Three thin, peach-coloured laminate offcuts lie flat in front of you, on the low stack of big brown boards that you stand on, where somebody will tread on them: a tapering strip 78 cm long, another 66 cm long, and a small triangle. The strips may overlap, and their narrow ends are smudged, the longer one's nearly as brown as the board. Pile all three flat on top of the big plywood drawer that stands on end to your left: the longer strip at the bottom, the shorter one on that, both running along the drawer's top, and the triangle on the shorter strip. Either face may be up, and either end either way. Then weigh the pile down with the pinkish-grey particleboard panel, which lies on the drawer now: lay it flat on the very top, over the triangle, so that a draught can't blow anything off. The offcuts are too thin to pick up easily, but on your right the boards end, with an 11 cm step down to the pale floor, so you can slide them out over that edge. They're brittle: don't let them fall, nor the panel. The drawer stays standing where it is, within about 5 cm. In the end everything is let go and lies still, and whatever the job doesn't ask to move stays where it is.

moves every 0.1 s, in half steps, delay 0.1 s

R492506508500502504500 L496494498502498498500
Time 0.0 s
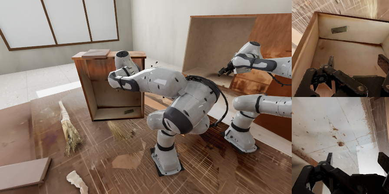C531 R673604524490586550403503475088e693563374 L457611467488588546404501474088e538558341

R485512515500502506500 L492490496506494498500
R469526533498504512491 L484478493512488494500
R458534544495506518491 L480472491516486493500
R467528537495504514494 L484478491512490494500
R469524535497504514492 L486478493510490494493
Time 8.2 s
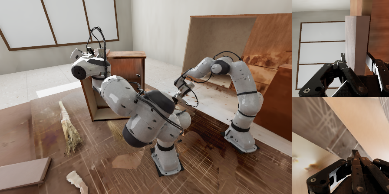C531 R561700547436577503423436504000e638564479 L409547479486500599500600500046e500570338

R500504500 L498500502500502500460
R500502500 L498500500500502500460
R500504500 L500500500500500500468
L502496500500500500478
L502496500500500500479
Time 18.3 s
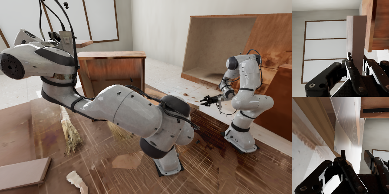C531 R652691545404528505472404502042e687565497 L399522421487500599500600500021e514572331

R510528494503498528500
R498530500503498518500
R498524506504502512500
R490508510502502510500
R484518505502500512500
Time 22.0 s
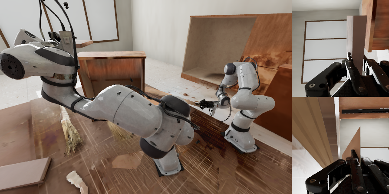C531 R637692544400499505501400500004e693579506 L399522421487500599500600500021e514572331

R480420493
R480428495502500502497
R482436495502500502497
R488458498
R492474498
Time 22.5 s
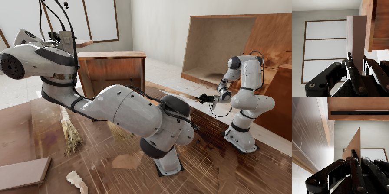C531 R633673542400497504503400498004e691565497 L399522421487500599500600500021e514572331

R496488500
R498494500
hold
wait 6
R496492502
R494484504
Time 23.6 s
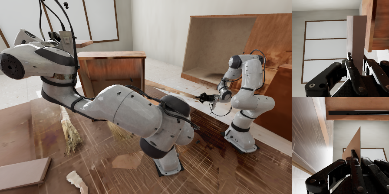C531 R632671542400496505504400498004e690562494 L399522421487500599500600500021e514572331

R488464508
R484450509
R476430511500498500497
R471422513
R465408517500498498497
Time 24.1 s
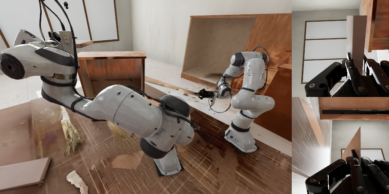C531 R628658545400495504505400497004e688555487 L399522421487500599500600500021e514572331

R465400519
R463396521498496498497
R465398521
R465402521
R463400521500498498497
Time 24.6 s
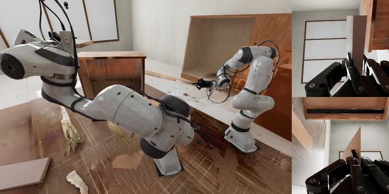C531 R619631550400496501504400498004e684544471 L399522421487500599500600500021e514572331

R463398521
R465400525498498498497
R465400523498498500497
R465400521
R463398523500498500497
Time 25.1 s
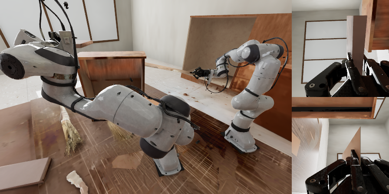C531 R609603555400497498503400498004e681539458 L399522421487500599500600500021e514572331

R465400523500498498497
R465398525498496498497
R465398527
R465398525
R465400523500498500497
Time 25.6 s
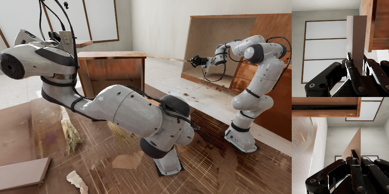C531 R599576561400497495503400498004e680537452 L399522421487500599500600500021e514572331

R463398523
R465398527500498498497
R467406527498498498497
R469414523
R475436521500498500497
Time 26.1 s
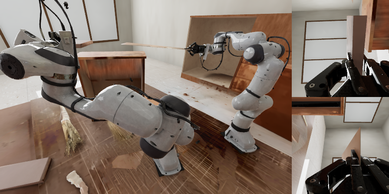C531 R590549565400498493503400498004e678537453 L399522421487500599500600500021e514572331

R479448519
R487466514
R494478512
R498492506
R498498506
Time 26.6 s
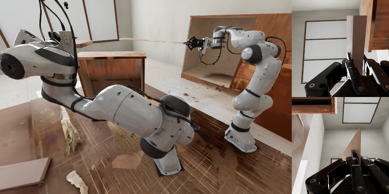C531 R586538568400497492503400498004e677538456 L399522421487500599500600500021e514572331

R500502504
R500500504
R500500504
R500500504
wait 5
R490500494500498500497
R481500485500496500497
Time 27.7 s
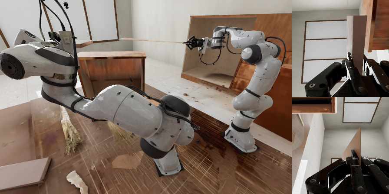C531 R586538568400498492503400498004e677538456 L399522421487500599500600500021e514572331

R459502470500492500497
R449502462500490500497
R459502470500492500497
R463502473500494500497
R457502464500492500497
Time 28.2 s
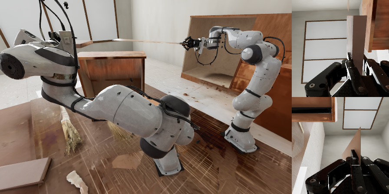C531 R576538561401498485503400498004e675538456 L399522421487500599500600500021e514572331

R440502454500488500497
R463500473500494500497
R469500479500494500497
R459500468500492500497
R440502454500488500497
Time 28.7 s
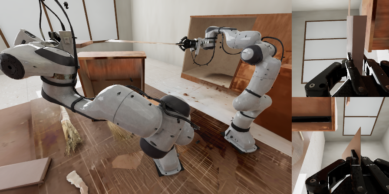C531 R565538552403498477503400499004e674538456 L399522421487500599500600500021e514572331

R463502475
R469500479500494500497
R459500468500492500497
R438500454500488500497
R463500477
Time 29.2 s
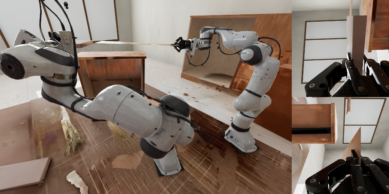C531 R552539542405498469503400499004e671539457 L399522421487500599500600500021e514572331

R469500479500494500497
R459500468500492500497
R438502454500488500497
R461500476
R469500479500494500497
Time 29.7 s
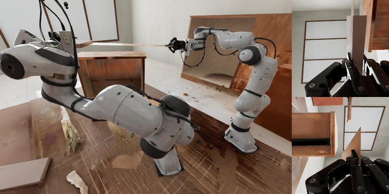C531 R539539533408498462503400499004e667540459 L399522421487500599500600500021e514572331

R459500468500492500497
R438502454500488500497
R461502476500494500497
R469498481500494500497
R461498468500492500497
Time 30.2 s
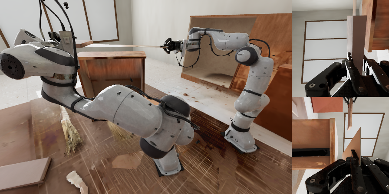C531 R529539526410498456503400500004e663542462 L399522421487500599500600500021e514572331

R438500452500488500497
R459502476500494500497
R467500481500494500497
R461498470500492500497
R440500452500488500497
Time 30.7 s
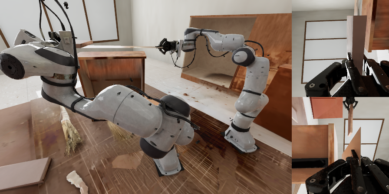C531 R518539517414498449503400500004e659545465 L399522421487500599500600500021e514572331

R459502474500494500497
R469504483500494500497
R469508477500492500497
R459508468500492500497
R471518483500496500497
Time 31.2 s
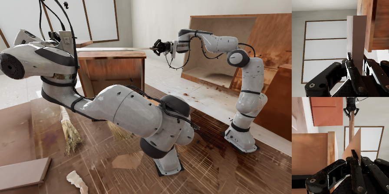C531 R506541508418498442503400500004e653549469 L399522421487500599500600500021e514572331

R486520491
R492522492
R494520494
R498514498
R502514500
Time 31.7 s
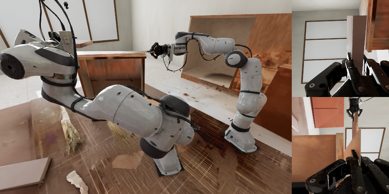C531 R503546506419498442502400500004e650550470 L399522421487500599500600500021e514572331

R502514500
R502510500
R502508498
R502510498
R502508498
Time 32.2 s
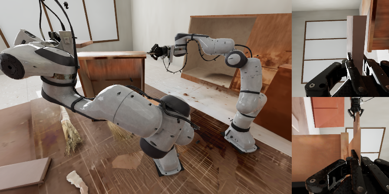C531 R503549506419498442502400500004e650550470 L399522421487500599500600500021e514572331

R502504498
hold
hold
R502502498500498500533
R502502498500498500533
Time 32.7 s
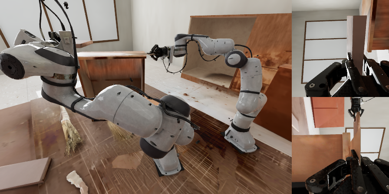C531 R503549506419498441503400500005e650550470 L399522421487500599500600500021e514572331

R500502500500498500530
R498502502500500500521
R498502500500500500512
hold
R508500506
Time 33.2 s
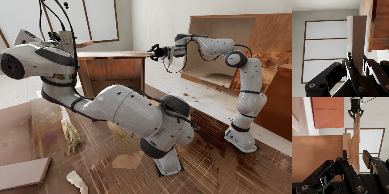C531 R503550506419497441503400501036e651550470 L399522421487500599500600500021e514572331

R517500515
R539500528
R555502534
R561514536502500496500
R559524530502502496500
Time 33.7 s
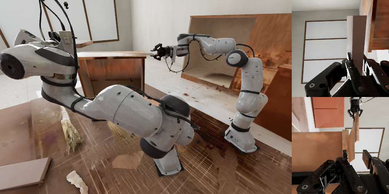C531 R511550513419498441502400500036e654549471 L399522421487500599500600500021e514572331

R539522518502502496500
R534536509504504494500
R532552507506506490500
R536560507504506490500
R532558505504506490500
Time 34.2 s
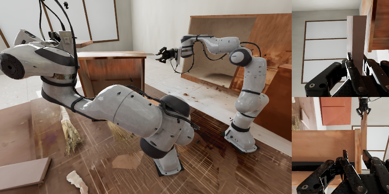C531 R521560518417505444496400497036e659546468 L399522421487500599500600500021e514572331

R526564501506508488500
R524570501507510486500
R518544499504506492500
R514544503504504492500
R512560506506506490500
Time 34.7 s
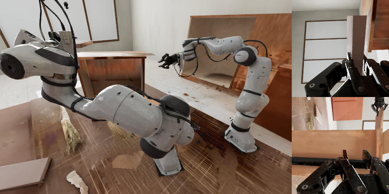C531 R527575518415516449486401492036e662543463 L399522421487500599500600500021e514572331

R512576504506510488500
R508546500504508492500
R504544502504506492493
R504556506506506488493
R502578508507508486500
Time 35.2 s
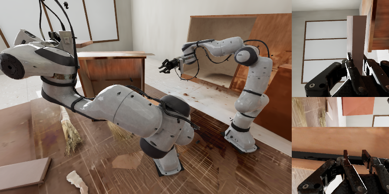C531 R529590520414526456477403489031e662542462 L399522421487500599500600500021e514572331

R498550504504506492500
R500546506502506492500
R502558508504508490500
R500576508506510488500
R498552504504506492500
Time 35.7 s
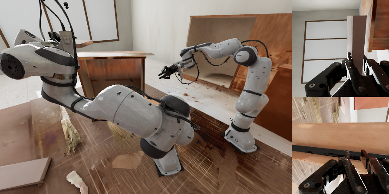C531 R529606522414536463467407486028e661543462 L399522421487500599500600500021e514572331

R500548506502506492492
R502558510504508488492
R500578508505510486495
R496550502502506492500
R500546506502506492500
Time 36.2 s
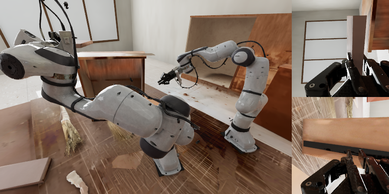C531 R528622523416545470457411485020e658544464 L399522421487500599500600500021e514572331

R502558510504508490500
R500578508505508486500
R498552504502506490500
R500544508502506490492
R502554508502508488492
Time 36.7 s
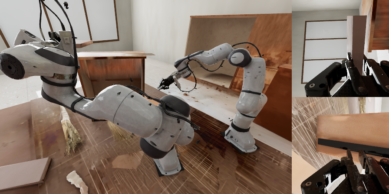C531 R528636525419553476449415485019e654547467 L399522421487500599500600500021e514572331

R500578506505508486494
R498556506502506492500
R500546510502506492500
R502554512502508488500
R500576508503510484500
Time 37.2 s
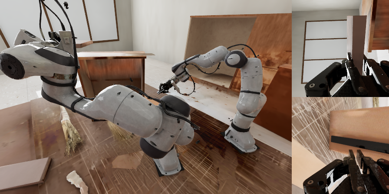C531 R528651527423561482440421487012e650550470 L399522421487500599500600500021e514572331

R496552504502506490500
R498546508502506492492
R504556512500508490492
R500578510503510486495
R496552508502506490500
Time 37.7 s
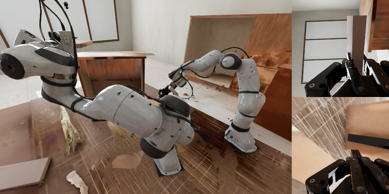C531 R528670528430570489430429490004e644557474 L399522421487500599500600500021e514572331

R492544506502504492500
R494554508500506492500
R490574508500508490490
R488552506500504492496
R486528505500502496500
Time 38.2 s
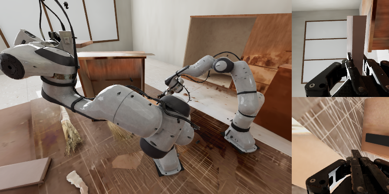C531 R526683529434575493425434492001e637564478 L399522421487500599500600500021e514572331

R488524504500502498500
R488536502
R488532504502502496500
R490518504
R494512502
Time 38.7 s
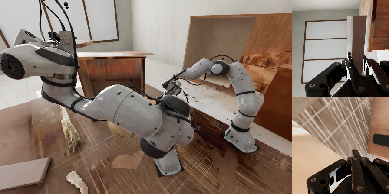C531 R523690529436577494424436493000e633569480 L399522421487500599500600500021e514572331

R496514502
R494514502
R492512502
R492512500
R496510502
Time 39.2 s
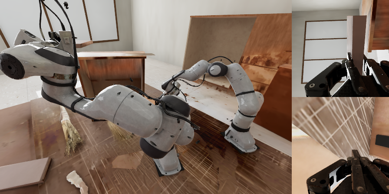C531 R521693529436577494424436493000e631572480 L399522421487500599500600500021e514572331

R498506502
hold
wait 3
R502504500
R500508500
R500516502
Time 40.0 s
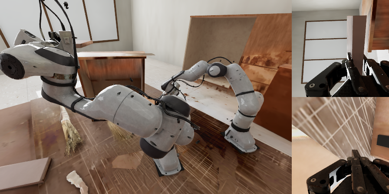C531 R521694529436577494423436493000e630573480 L399522421487500599500600500021e514572331

R498520502
R498514502
R498510502
R500510502
R500514502
